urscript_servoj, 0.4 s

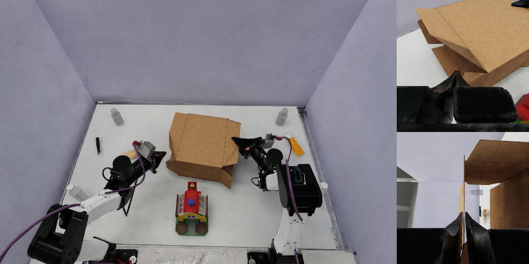R joints 3 116 40 78 -31 91, 451 -173 146, 84 54 3, 3 1 -100, 3. L joints -18 82 29 48 23 2, 369 124 160, 76 -64 -8, -64 -76 0, 0. Camera -86 -35 980, 56 2 -83, 2 -100 -1
servoj([0.0470, 2.0163, 0.7037, 1.3528, -0.5460, 1.5884]) # right
rq_move(246) # right
servoj([-0.3119, 1.4266, 0.5046, 0.8394, 0.4024, 0.0333]) # left
rq_move(255) # left

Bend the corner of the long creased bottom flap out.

servoj([0.0445, 2.0310, 0.7155, 1.3319, -0.5836, 1.5943]) # right
rq_move(255) # right
servoj([-0.3196, 1.4054, 0.4717, 0.9095, 0.3518, 0.0025]) # left
rq_move(254) # left
